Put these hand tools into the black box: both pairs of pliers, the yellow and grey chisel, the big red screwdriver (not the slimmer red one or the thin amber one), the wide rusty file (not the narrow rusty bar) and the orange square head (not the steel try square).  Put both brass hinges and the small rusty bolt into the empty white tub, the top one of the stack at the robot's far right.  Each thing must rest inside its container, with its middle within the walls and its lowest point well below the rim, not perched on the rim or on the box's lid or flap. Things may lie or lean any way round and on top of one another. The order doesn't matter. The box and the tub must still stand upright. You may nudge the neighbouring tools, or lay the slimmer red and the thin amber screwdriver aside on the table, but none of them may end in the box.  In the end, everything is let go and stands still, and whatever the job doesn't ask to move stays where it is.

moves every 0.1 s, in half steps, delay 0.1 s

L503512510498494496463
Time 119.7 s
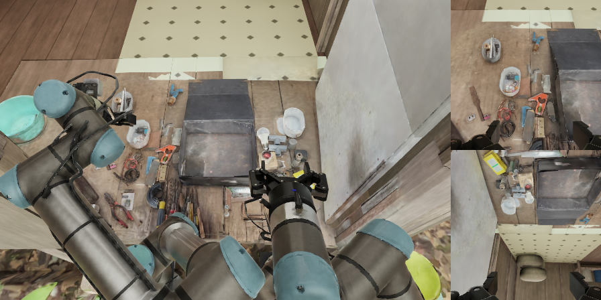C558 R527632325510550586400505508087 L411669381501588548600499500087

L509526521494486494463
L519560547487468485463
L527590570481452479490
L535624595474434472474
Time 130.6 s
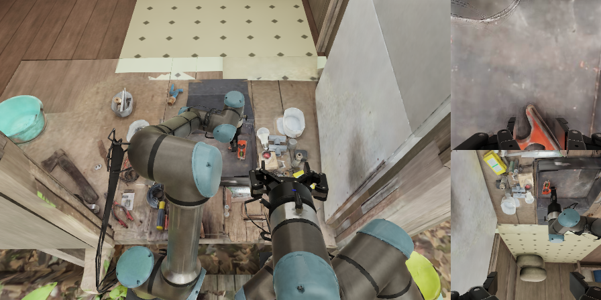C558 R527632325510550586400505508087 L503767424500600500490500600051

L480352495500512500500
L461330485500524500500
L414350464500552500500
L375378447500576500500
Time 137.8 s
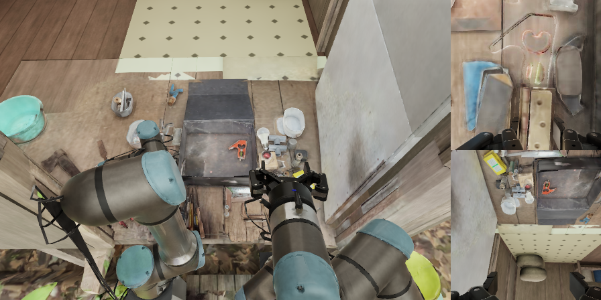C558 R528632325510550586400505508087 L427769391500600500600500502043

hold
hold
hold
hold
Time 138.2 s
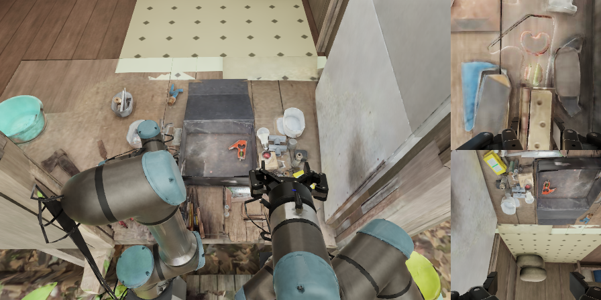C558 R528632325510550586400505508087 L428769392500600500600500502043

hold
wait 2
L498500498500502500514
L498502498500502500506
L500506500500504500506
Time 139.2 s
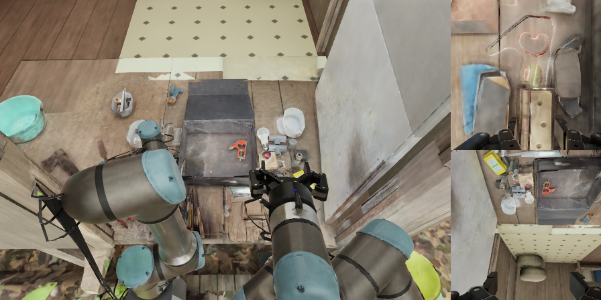C558 R528632325510550586400505508087 L427770392500600500600500500049

L500504498
hold
hold
L500502498500500500460
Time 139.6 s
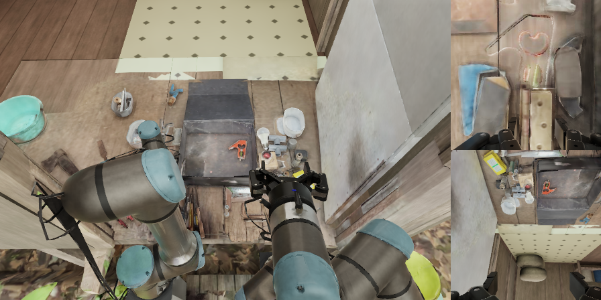C558 R528632325510550586400505508087 L427770392500600500600500500049

L500502500500500500460
L500500500500500500460
hold
L500500500500500500460
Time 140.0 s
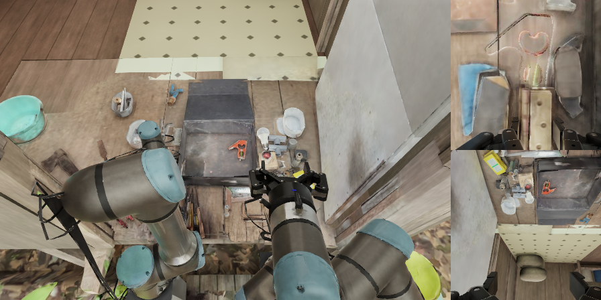C558 R528632325510550586400505508087 L427770392500600500600500500043

L500500500500500500460
L500500500500500500460
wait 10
L500488500
L500474500
L496440500
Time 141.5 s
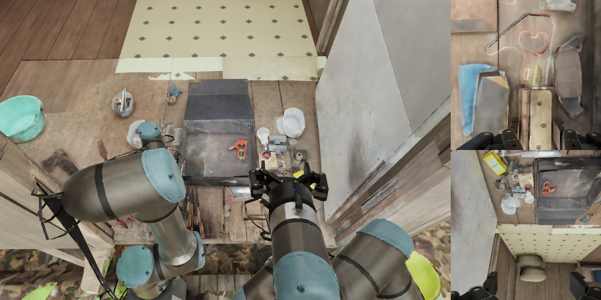C558 R528632325510550586400505508087 L427770392500600500600500500043

L494408504
L490366503
L488334503
L515322513
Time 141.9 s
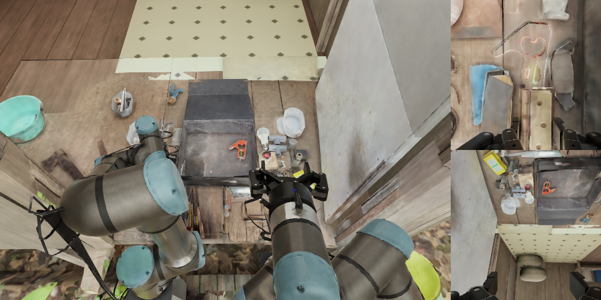C558 R528632325510550586400505508087 L427759392500600500600500500043

L542322523
L593364541
L636406554502500502490
L668444566
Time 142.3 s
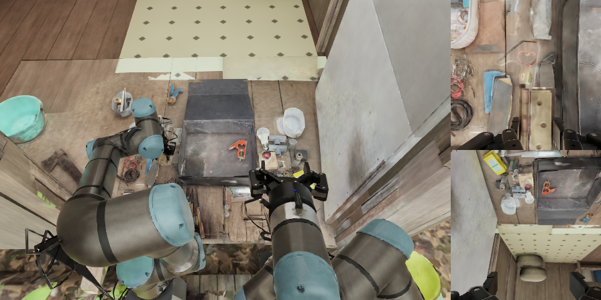C558 R528632325510550586400505508087 L433740395500600500600500500043

L687470574504500500490
L697484576
L701492579
L705496579504502500490
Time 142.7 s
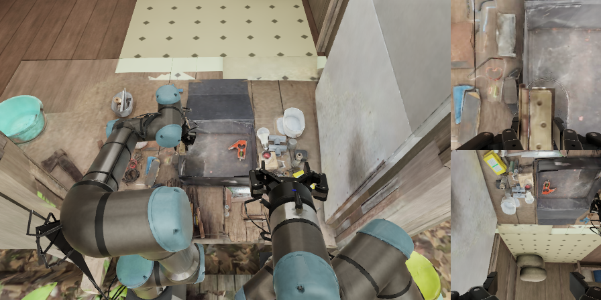C558 R528632325510550586400505508087 L452737403500600501600500500043

L707498581
L707498581
L707498581
L707498579504500500490
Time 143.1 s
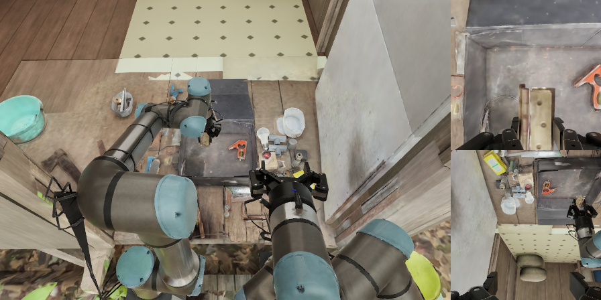C558 R528632325510550586400505508087 L476736413500600502600500499043

L707498579
L707498579
L707498579
L705498579504500500490
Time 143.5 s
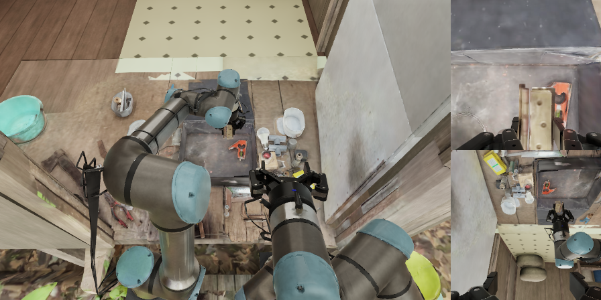C558 R528632325510550586400505508087 L501736422500600503600500499043

L705500579
L705500579
L705500579
L707500579504500500490
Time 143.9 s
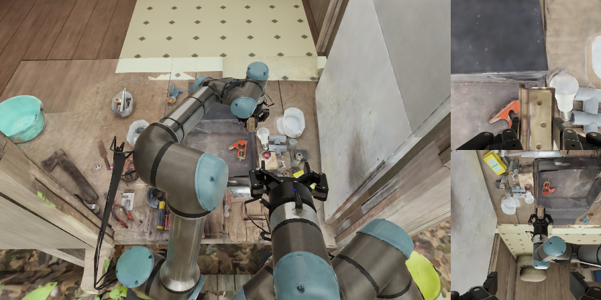C558 R528632325510550586400505508087 L525736432500600504600500499043

L707500579
L705500579
L705502577504502500490
L695526574
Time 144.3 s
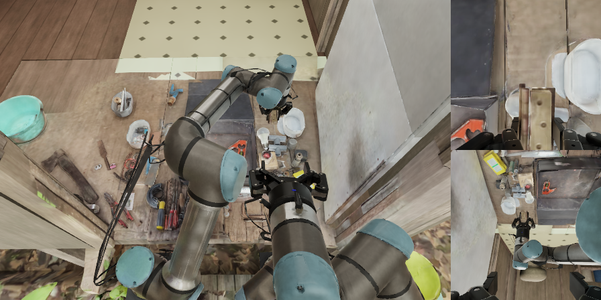C558 R528632325510550586400505508087 L550736442500600505600500499043

L685552571
L644590556
L605620544
L564630529
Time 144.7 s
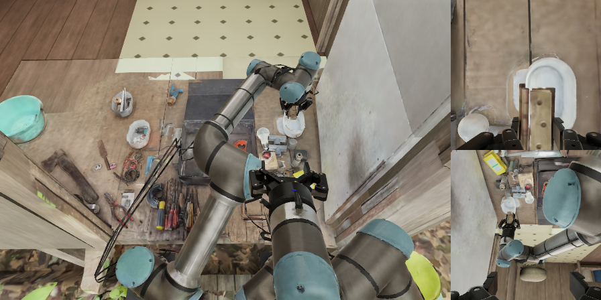C558 R528632325510550586400505508087 L573744452500600506600500498043

L537630519
L519612513
L511594509
L506574504
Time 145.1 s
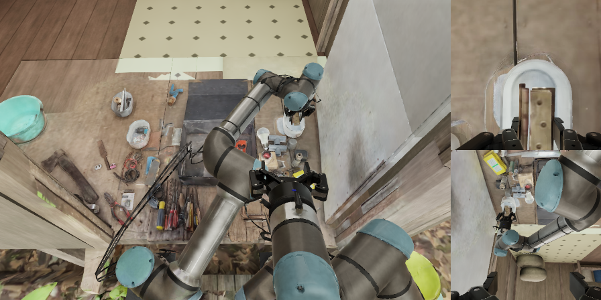C558 R528632325510550586400505508087 L577757454500600507600500498043

L502556504
L502536502
L500522500
L500512500
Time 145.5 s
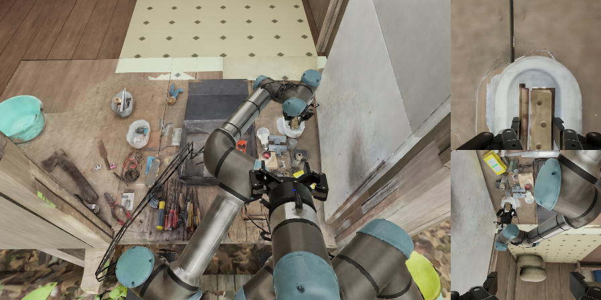C558 R528632325510550586400505508087 L578764455500600507600500498043

L500506500
hold
hold
hold
L500500500500500500514
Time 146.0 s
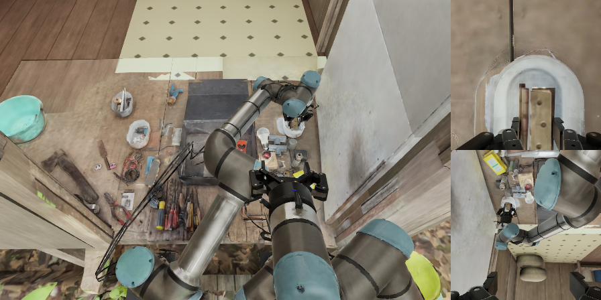C558 R528632325510550586400505508087 L578765455500600507600500498043

L500500500500500500507
L500482498500500498507
L500464498500500498507
L500420494500500498506
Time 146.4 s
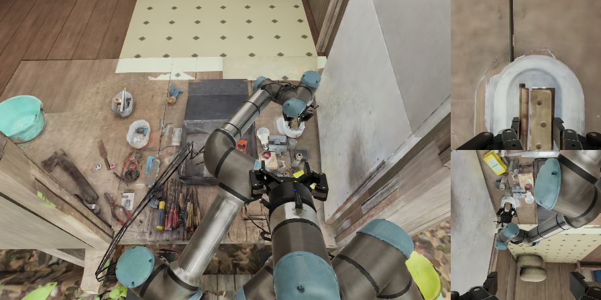C558 R528632325510550586400505508087 L578765455500600507600500498048

L499376492
L465350487498498498500
L429336481496494498500
L377366477492492495500
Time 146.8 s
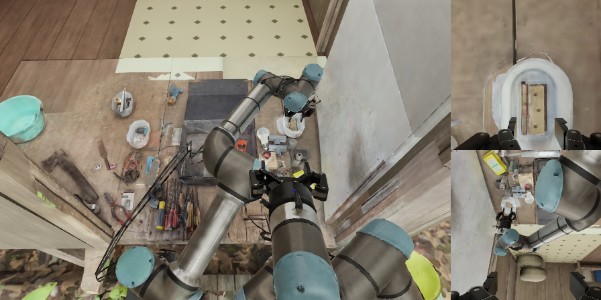C558 R528632325510550586400505508087 L577754454500600506600500498050

L338402472488490495500
L308438470484488493500
L292464469485486491500
L282480468483486491500
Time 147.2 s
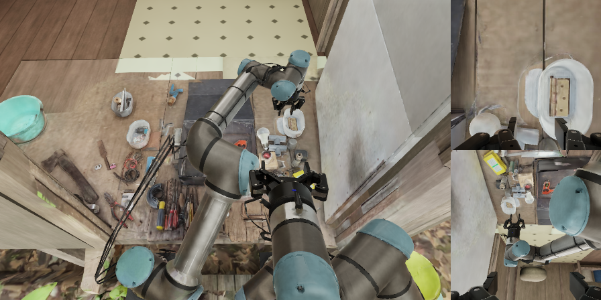C558 R528632325510550586400505508087 L560741451502600502600498502050

L278488468483486491500
L278492468482486493500
L276494468482486493500
L278496468482486493500
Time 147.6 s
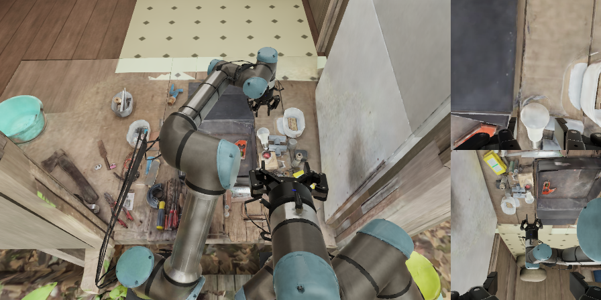C558 R528632325510550586400505508087 L530739447505600494599495509050

L278496468482486493500
L278496468482486493500
L278496468482486493500
L276496468482486493500
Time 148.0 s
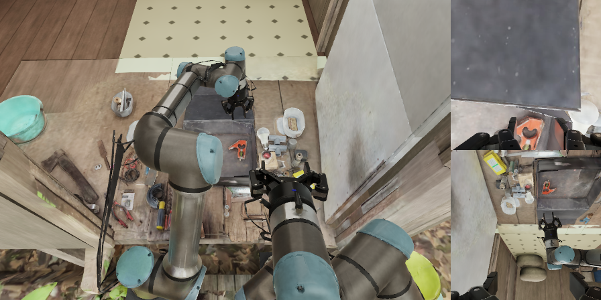C558 R528632325510550586400505508087 L506739445508599488599494515050

L276496468482486495500
L278494468482486495500
L278494468482486495500
L278494468482486495500
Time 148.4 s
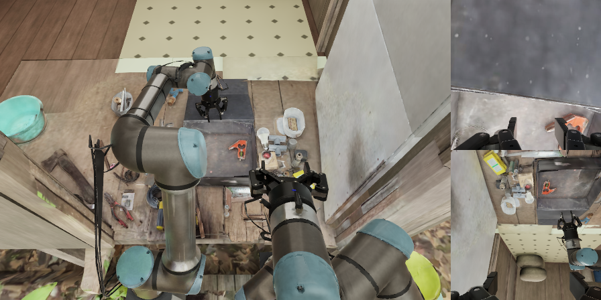C558 R528632325510550586400505508087 L476739441512597480597493522050

L278496470480486495500
L278496470480486495500
L276496470480486495500
L276496468480488497500
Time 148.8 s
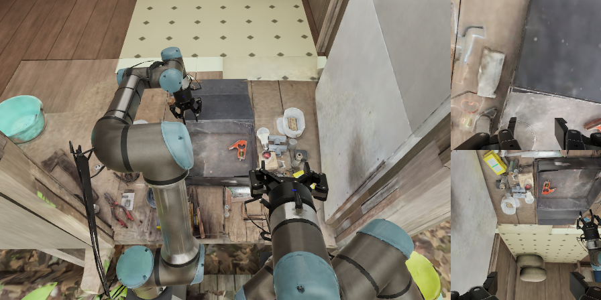C558 R528632325510550586400505508087 L453739438515595474596493527050

L276494470482488497500
L276494470482488497500
L276496470480488497500
L276496470480486497500
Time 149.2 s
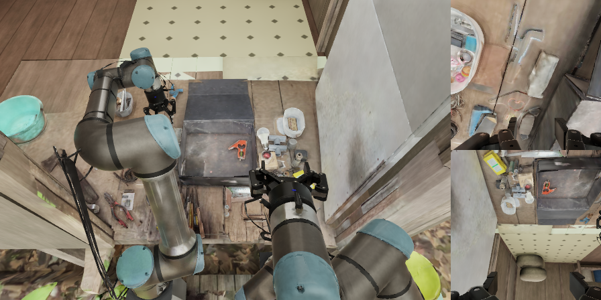C558 R528632325510550586400505508087 L422739434518593467594494534050

L276496470480486497500
L275496472480486497500
L275498472480488497500
L275498472480488497500
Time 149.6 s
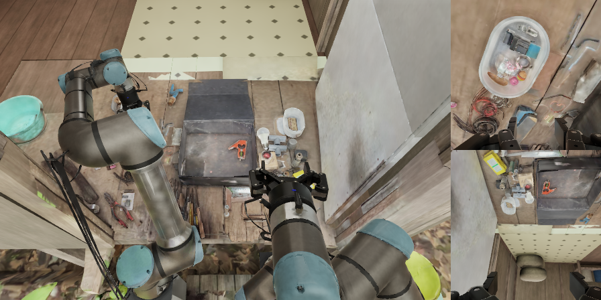C558 R528632325510550586400505508087 L395739431521589460592496539050

L276500470480488499500
L280520468482490499500
L286542469484490499500
L316578469488492499500
